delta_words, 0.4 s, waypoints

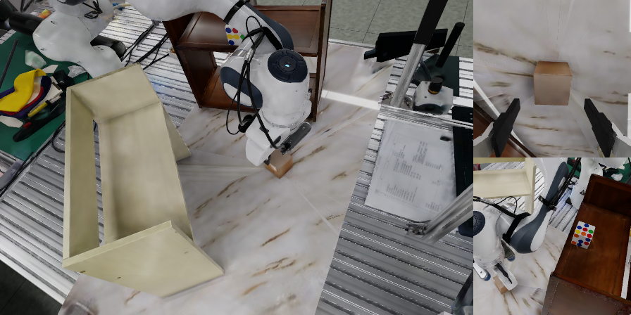R -6 674 437, -10 99 12, -71 1 -71, 84. Camera 771, -15 84 53, 98 18 0

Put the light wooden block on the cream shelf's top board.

R left 1 down 62 away 4 tipaway 1 cw 2 tipleft 1 open 1
